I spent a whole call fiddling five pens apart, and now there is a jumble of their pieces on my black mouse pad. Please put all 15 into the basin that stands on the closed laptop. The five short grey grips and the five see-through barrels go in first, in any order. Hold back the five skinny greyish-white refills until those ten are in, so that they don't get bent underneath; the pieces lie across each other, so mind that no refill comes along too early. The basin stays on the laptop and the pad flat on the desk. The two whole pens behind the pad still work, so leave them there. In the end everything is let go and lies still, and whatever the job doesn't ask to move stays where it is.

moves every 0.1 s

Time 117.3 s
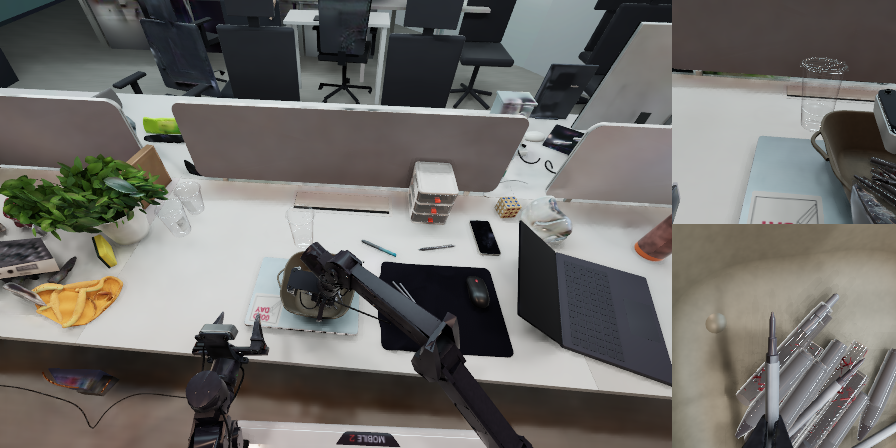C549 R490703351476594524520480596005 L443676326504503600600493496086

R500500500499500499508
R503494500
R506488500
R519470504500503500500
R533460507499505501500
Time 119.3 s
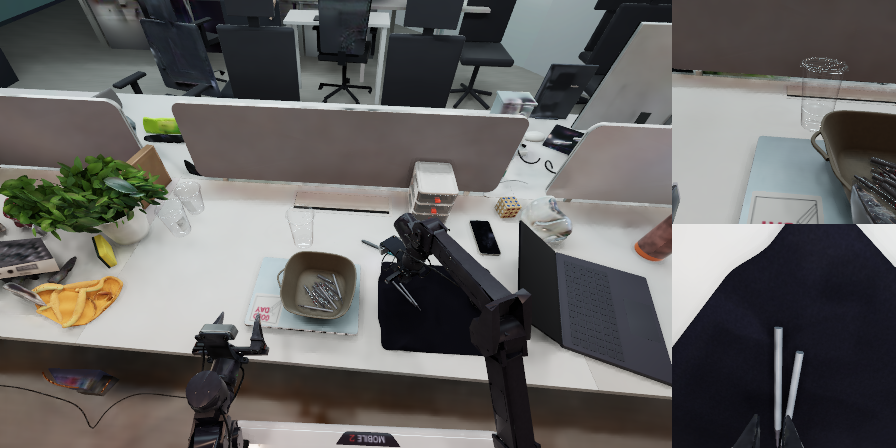C549 R550702364494599512582498557013 L443676326504503600600493496086

R499497501
R499498501
hold
hold
hold
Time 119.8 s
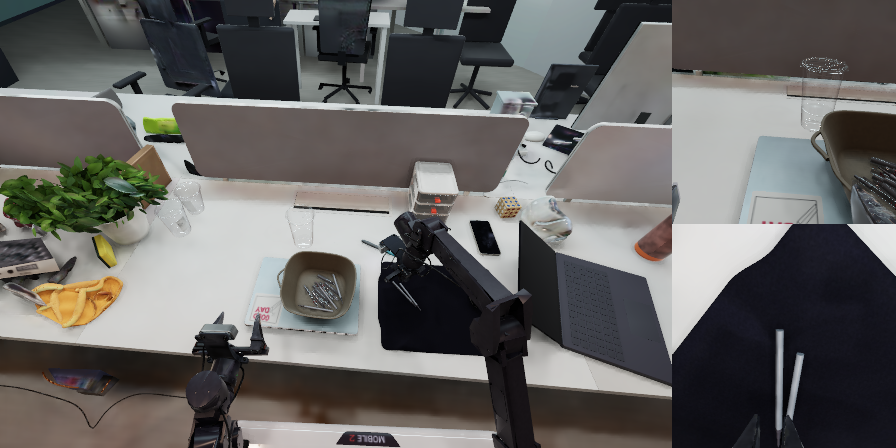C549 R549701365493599512582498557013 L443676326504503600600493496086

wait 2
R500508500
R500515500
R500520500
R499520502
R499518503
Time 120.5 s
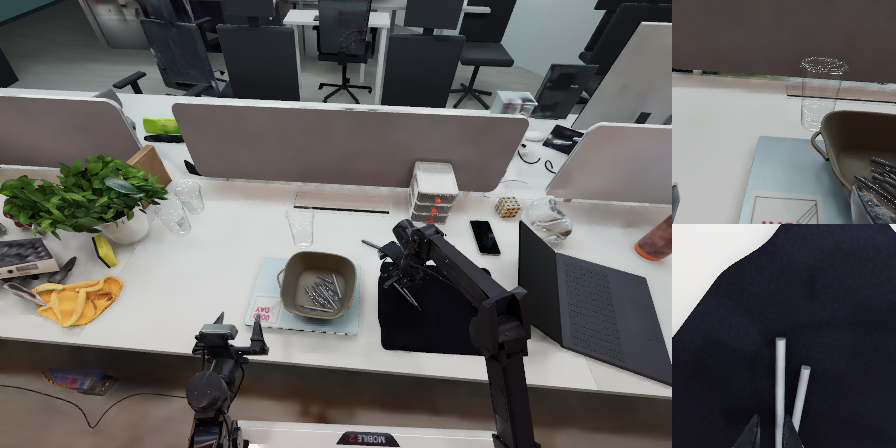C549 R550708364494599511582499557013 L443676326504503600600493496086

R499516503
R499515502
R499514501
R499512502
R499511501
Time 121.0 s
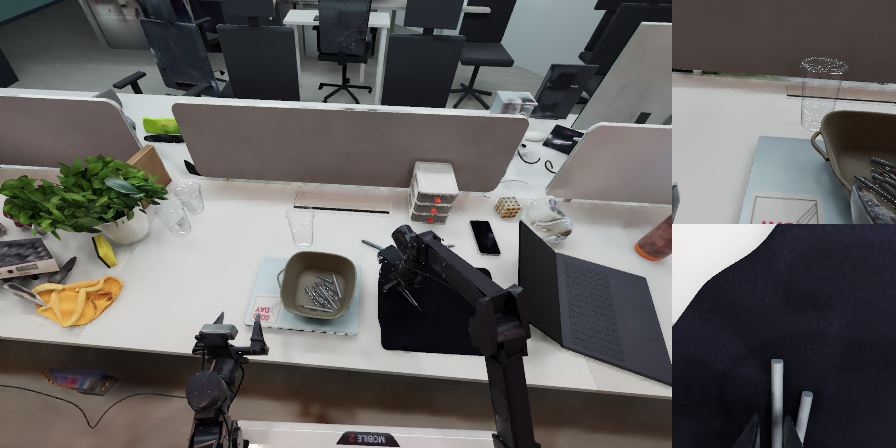C549 R550714364493599512582498557013 L443676326504503600600493496086

R500509501
R500508500
R500506500
R500505500
R500504500
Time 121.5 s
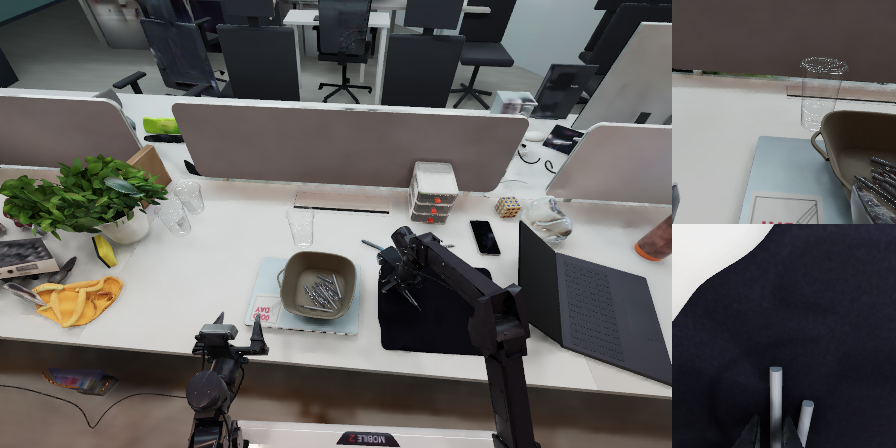C549 R549715364493599513582498557013 L443676326504503600600493496086

R500504500
R500503500
hold
hold
hold
hold
